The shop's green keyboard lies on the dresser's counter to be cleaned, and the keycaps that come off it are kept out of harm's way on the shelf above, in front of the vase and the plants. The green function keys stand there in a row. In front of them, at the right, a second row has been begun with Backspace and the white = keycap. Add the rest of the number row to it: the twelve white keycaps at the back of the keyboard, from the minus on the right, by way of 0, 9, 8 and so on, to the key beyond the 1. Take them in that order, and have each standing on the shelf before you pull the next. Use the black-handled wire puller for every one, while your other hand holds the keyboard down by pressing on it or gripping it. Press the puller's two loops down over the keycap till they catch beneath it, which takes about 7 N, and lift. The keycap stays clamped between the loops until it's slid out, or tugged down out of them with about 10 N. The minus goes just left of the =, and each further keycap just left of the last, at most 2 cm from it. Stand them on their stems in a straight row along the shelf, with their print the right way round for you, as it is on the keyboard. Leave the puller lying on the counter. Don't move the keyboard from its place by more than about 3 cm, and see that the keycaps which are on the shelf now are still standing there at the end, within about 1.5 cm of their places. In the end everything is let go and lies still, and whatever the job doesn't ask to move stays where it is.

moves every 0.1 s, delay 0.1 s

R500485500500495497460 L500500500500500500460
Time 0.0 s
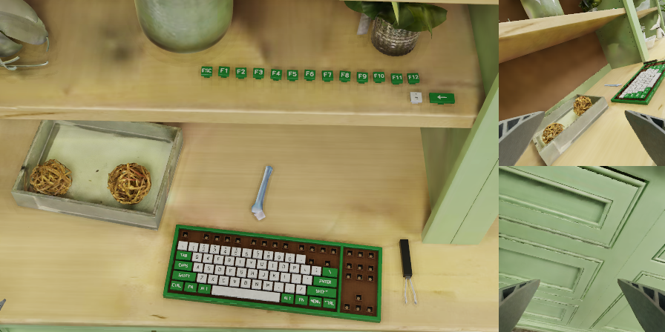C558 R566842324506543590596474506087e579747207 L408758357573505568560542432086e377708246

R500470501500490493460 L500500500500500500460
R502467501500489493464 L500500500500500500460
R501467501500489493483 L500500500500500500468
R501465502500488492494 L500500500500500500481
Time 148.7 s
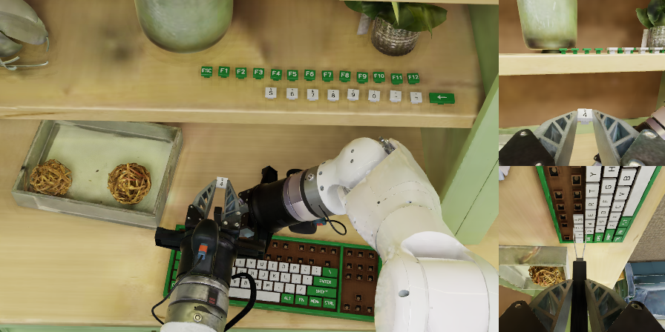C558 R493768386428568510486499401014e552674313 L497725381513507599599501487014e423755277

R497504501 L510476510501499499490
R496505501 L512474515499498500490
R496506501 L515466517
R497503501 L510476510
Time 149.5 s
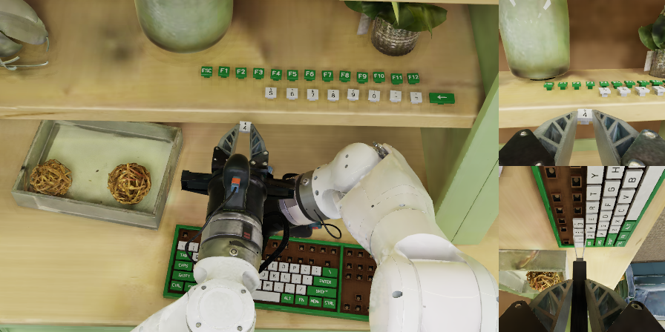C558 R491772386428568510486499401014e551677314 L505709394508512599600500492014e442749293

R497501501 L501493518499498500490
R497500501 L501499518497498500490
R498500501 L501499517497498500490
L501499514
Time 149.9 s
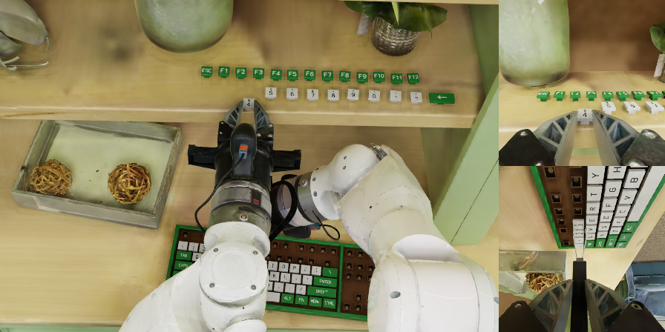C558 R491773387428568510486499401014e551677314 L506708402505515599600500495014e446744299

L501499511499499500490e500489509
L500499509e499490508
L499498507500499500490
L499502504
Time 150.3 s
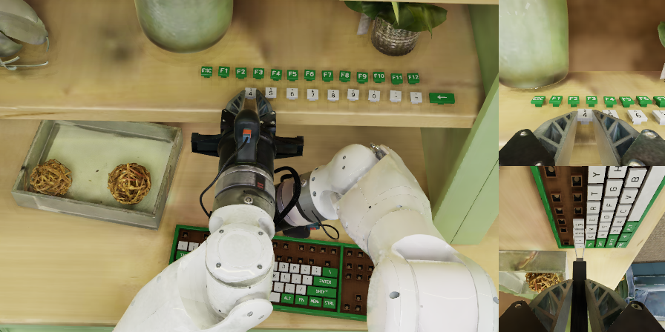C558 R491773387428568510486499401014e550677314 L506708406504517598600500496014e447740301

L500503502
L501505502
L500507502
L499505501e496497502
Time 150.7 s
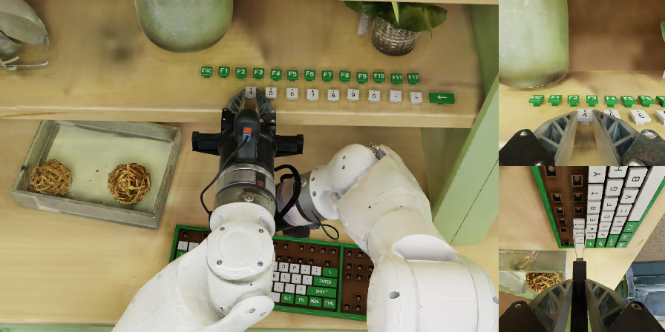C558 R491773387428568510486500401014e550677314 L507709407504517598600499496014e447740301

L499502501e496496503
L499502501
L499502501
L499502500
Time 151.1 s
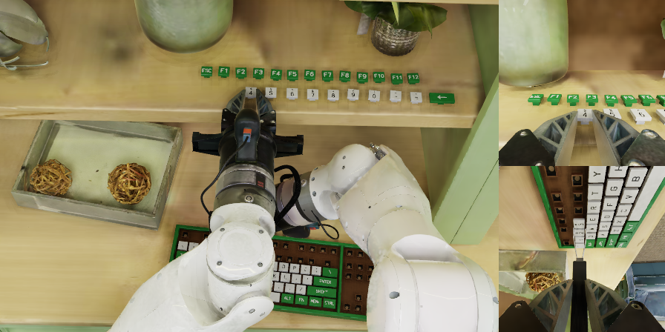C558 R491773387428568510486500401014e550677314 L507709407504516599600499496014e446740302

L499502500
L499502500
L499502500
L499502500499499500514
L499502500499499500508
L500501500499500500505
L501498500
L501498500
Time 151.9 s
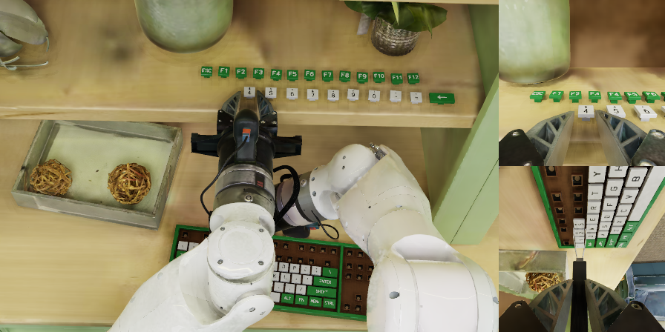C558 R491773387428568510486500401014e550677314 L506711408503518598600500497022e446740302

L501498500
L501495495
L500492491
L500493482503502500500
L500496475505503500500
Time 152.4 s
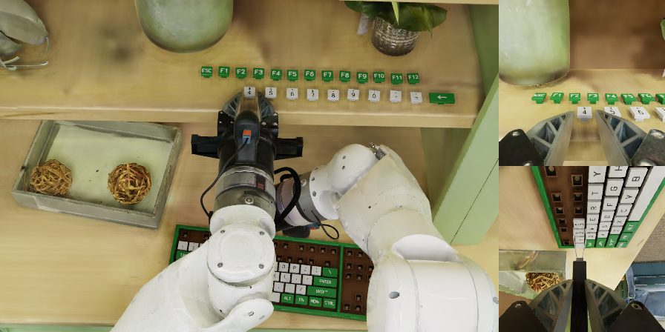C558 R491773387428568510486500401014e550677314 L506708405504517598600499496022e445741301

L496504470505503501500
L493508467505503500500
L491510468505503500500
L488518475503503501500
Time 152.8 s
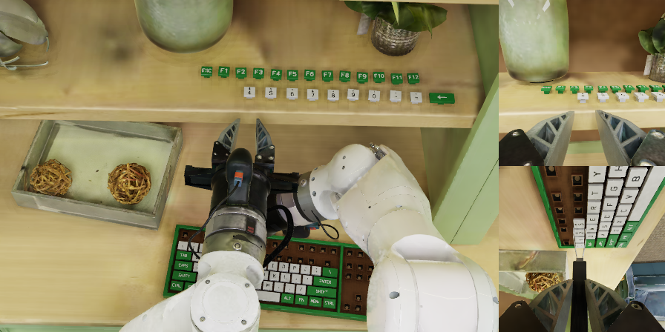C558 R491773387428568510486500401014e550677314 L505709392509509599600499491022e438746295

L484526481
L481530484500501501500
L482530486
L481532488499501501500
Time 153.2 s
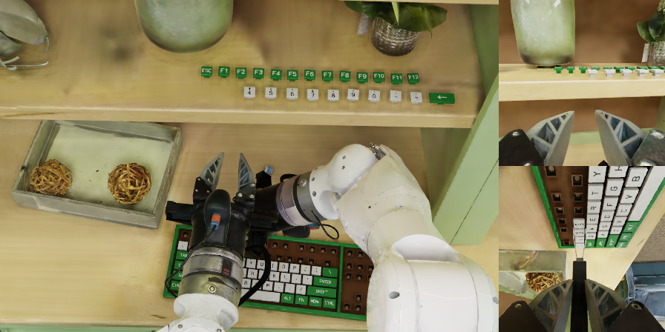C558 R491773387428568510486500401014e550677314 L499718385511507599599499489022e426751286

L482532489
L482533490498501501500
L485534490498501501500
L484534491498501502500
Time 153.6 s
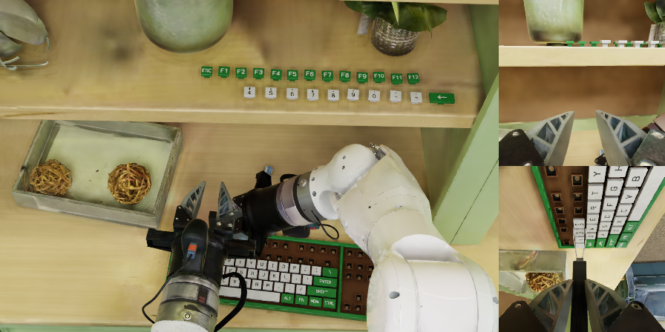C558 R491773387428568510486500401014e550677314 L492731380513509599599499487022e415751277

L488536492496501502500
L489537493495501501500
L492537494495501501500
L493539496494501502500
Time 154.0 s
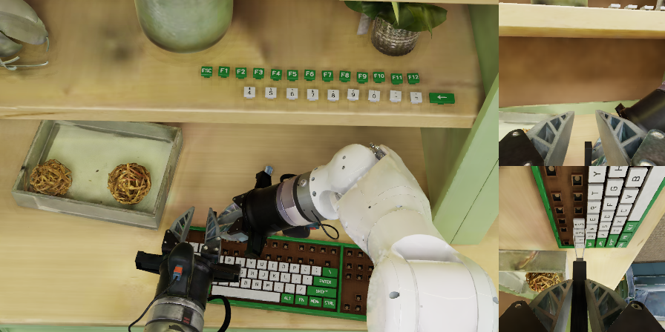C558 R491773387428568510486500401014e550677314 L488744377515514598599499485022e408751270

L496539497493501502500
L497538498493501502500e499503490
L500538499493501501500e503505493
L501538500492500501500
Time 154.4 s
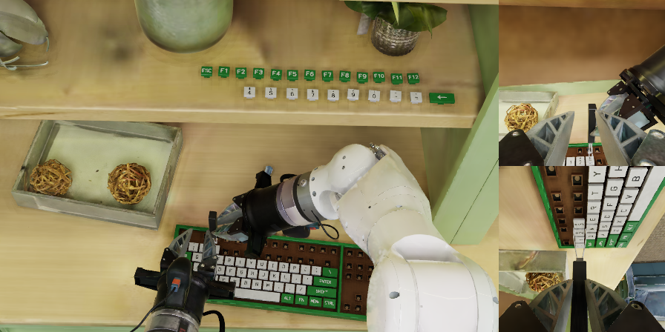C558 R491773387428568510486500401014e550677314 L487760376516523596599500483022e406751266

L503537500491501501500
L505537500491501501500
L504535501492501502500
L505531500493501501500
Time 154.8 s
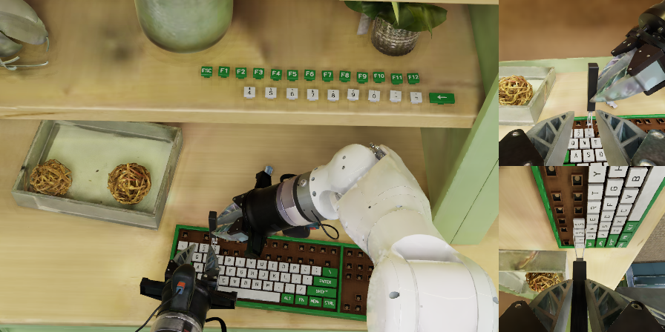C558 R491773387428568510486500401014e550677314 L488775376517535592598499482022e408752266

L502522501495501501500
L502518501496501501500
L502515501497500501500
L503514500497500500500
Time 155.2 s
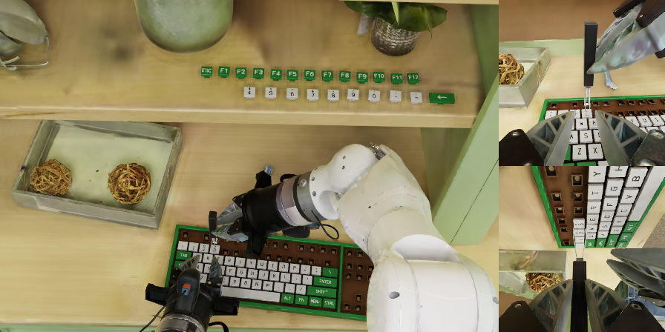C558 R491773387428568510486500401014e550677314 L489784376517541589598499481022e410753266

L502511500497501500500
L501509501
L500507502499500501500
L501507501498500501500
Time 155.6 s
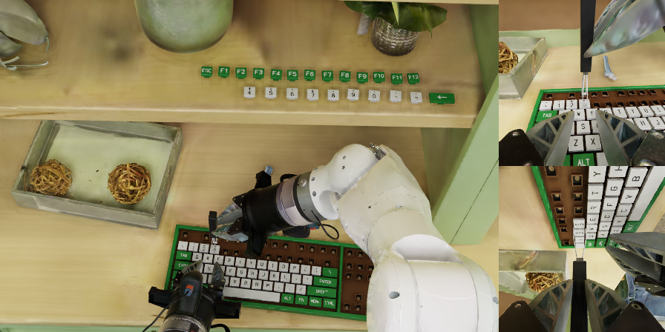C558 R491773387428568510486500401014e550677314 L490789376518545588598499481022e411754267

L501507500
L500507501499500500500
L500505501
hold
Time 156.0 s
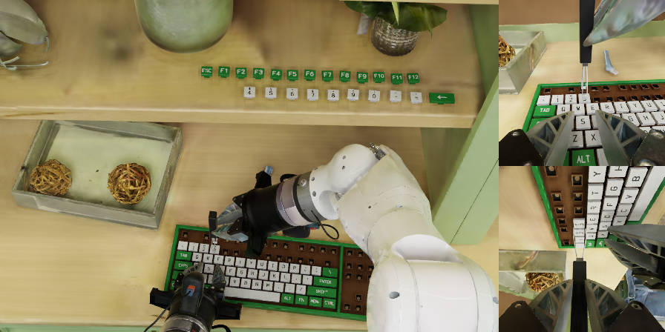C558 R491773387428568510486500401014e550677314 L490791376518546587598499481022e412754267

hold
hold
R500502500 L501504500500500500509
R500504500 L501508500500500500509
R500505499 L500509500500500500506
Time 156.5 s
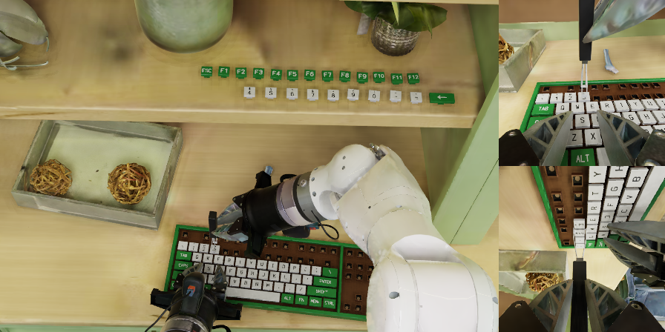C558 R491773387428568510486500401014e550678314 L491792377518546587598499481028e412754267

R500505499 L499508499
R500506499 L499506499
R500508500 L500505499
R501508500 L500504499
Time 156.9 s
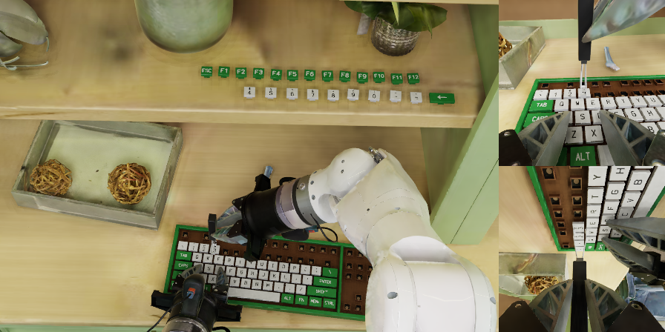C558 R490775387427568510486500401014e550679315 L491794377518546587598498481031e412755267

R501510499 L500504498
R501509499 L499504498
R501509497 L499504498
R501506498 L500504498
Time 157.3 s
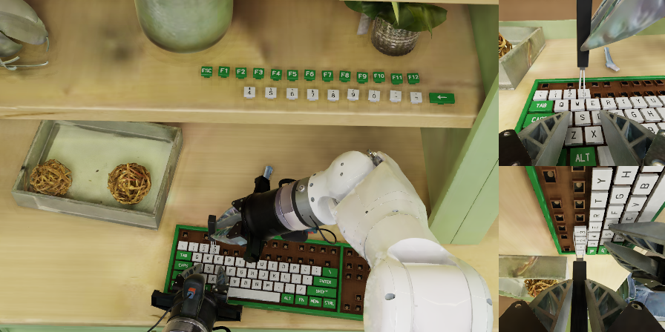C558 R490777387427568510486500401014e550681315 L491794377518546587598498481031e412755267

R501502499 L500504499
R501499498 L499503499
R501496498 L499503498
R501492499 L500503498
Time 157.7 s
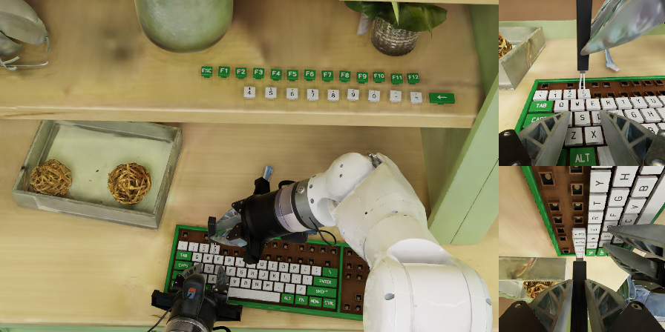C558 R490778387427568510486500401014e550681315 L491794377518545587598498481031e412755267

R501490500 L500503498
R501484500 L499503498
R502482500 L499503498
R501481500 L500499500501499500500
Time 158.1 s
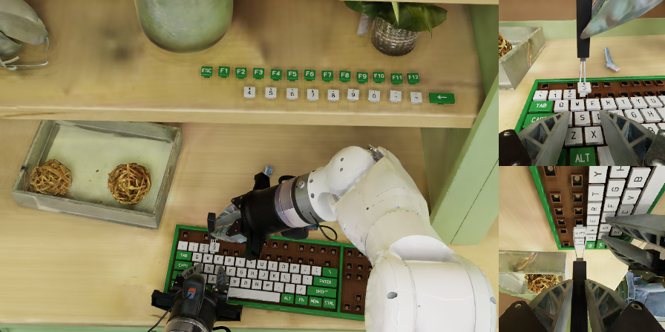C558 R490773387428568510486500401014e550678314 L491794377518545587598498481031e412755267

R501481500 L500495502504499500500
R501484500 L501491503506498499500
R502488500 L501488505507498499500
R502495499 L501487507508498499500
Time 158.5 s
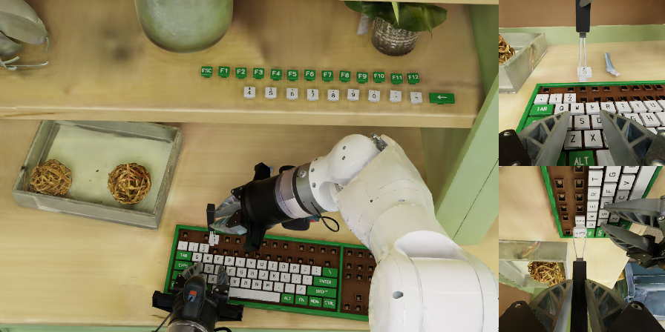C558 R490766387428568510487500401014e550673313 L491792378517540590598499482031e413755266

R502498499 L500487508508498499500
L501488508508498499500
L501488510508498499500
L501491510507498499500
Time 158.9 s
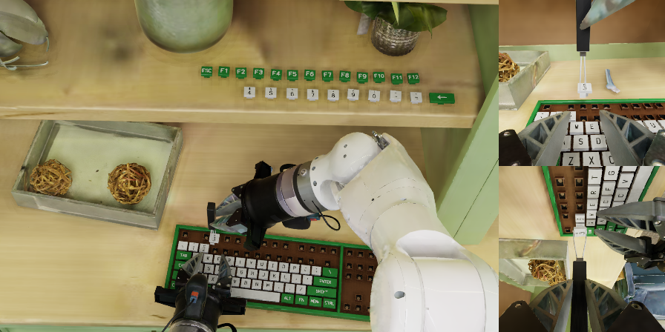C558 R490766387428568510486500401014e550672313 L492788381515530594599499485031e414756266

L500491510506498499500
L501491508505499499500
L501492506503499499500
L501493506503499500500
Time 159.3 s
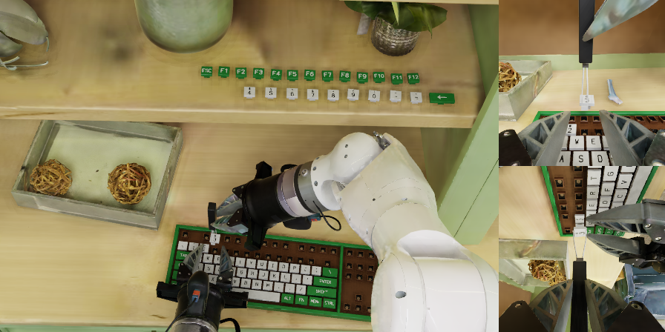C558 R490765387428568510486500401014e551672313 L492786383513523596599499487031e417757267

L500492507504499499500
L499492508504499499500
L500493508504499500500
L501493505503500500500
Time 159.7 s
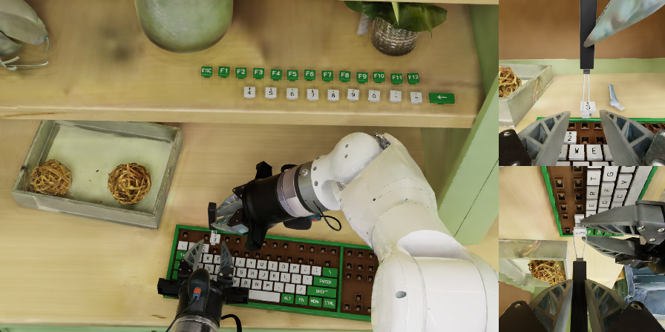C558 R491765387428568510486500401014e551672313 L492785385512520597599499488031e418757268

L501495502
L500495502
L499495502
L499495502
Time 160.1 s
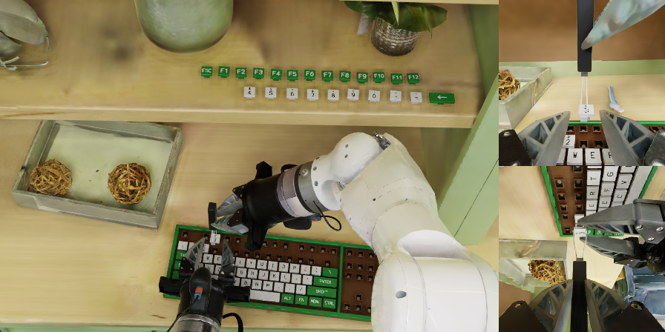C558 R491765387428568510486500401014e551672313 L492785386513519597599499487031e418758268

L499496502
L500497501
L500498501
hold
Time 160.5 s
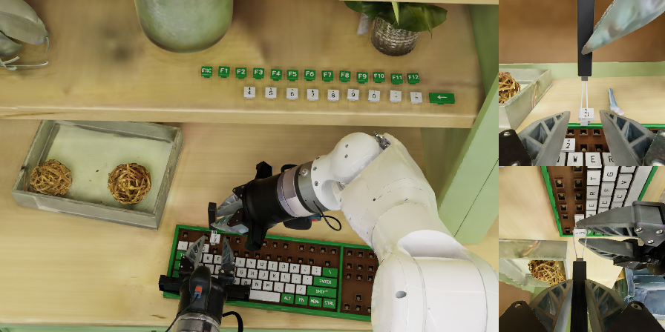C558 R491765387428568510486500401014e551672313 L492784386513518598599499487031e418757268

hold
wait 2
L500500500500500500468
L500500500500500500468
L500500500500500500482
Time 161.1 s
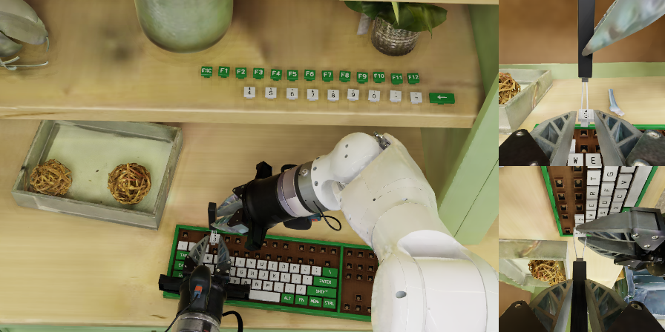C558 R491765387428568510486500401014e551672313 L492784386513518598599499487016e418757268

L500500500500500500486
L500500500500500500486
L500500500500500500486
R500496500
R500491500
R500486501
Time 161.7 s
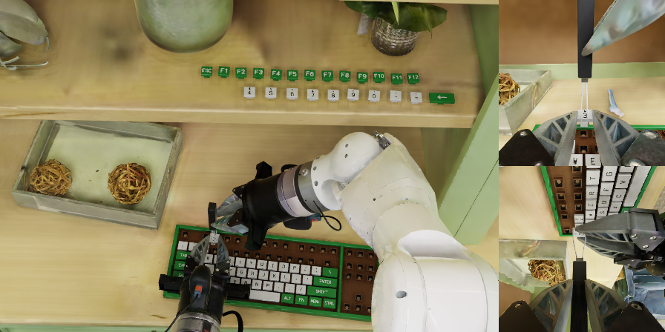C558 R491765387428568510486499401014e551672312 L493783386513517598599499487015e418757268

R499483501 L499502499
R499487501 L497502487
R499495500 L496499477
L497488472
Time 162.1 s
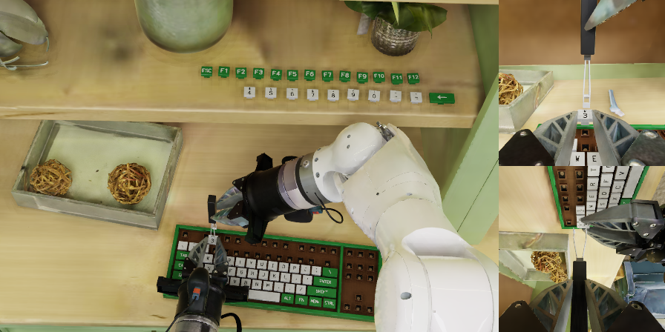C558 R491760387428568510486500401014e551669311 L492783384512517598599499488015e417757267

L496479472501500500490
L497481480
R499503500 L497478490502501499490
R498505500 L496469497503500500490
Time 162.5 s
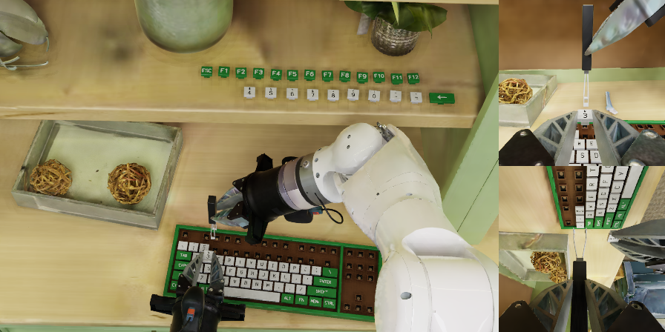C558 R491760387428568510486500401014e551669312 L490776375513516598599499487015e412756263

R497507500 L495462499503500500490
R497504501 L498475500
R497503501 L496474501503500499490
R496504501 L495469501
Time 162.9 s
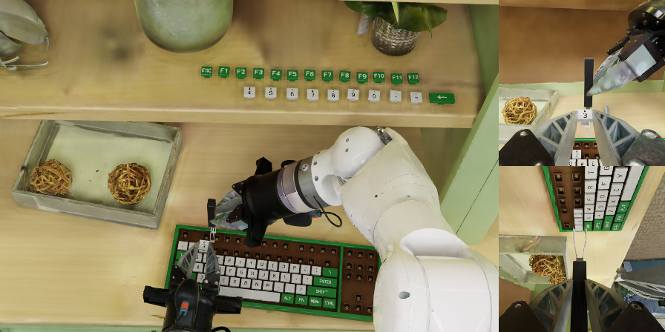C558 R490762386428568510486499401014e551670312 L489765374513513598599499487015e409754263

R496506501 L495460502504500500490
R497504501 L497472501503500500490
R497504501 L498474502502500500490
R496505501 L499467503502500499490
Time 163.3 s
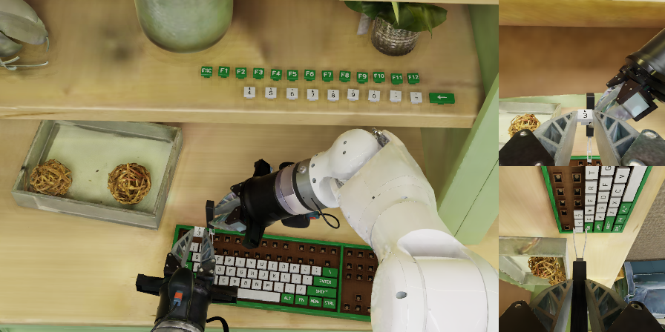C558 R490764387428568510486499401014e550671312 L487753375513510599599500487015e407752265

R496506501 L499459504504500499490e504500506
R497504501 L499473502e504502503
R497504501 L503474504
R496505501 L506469507
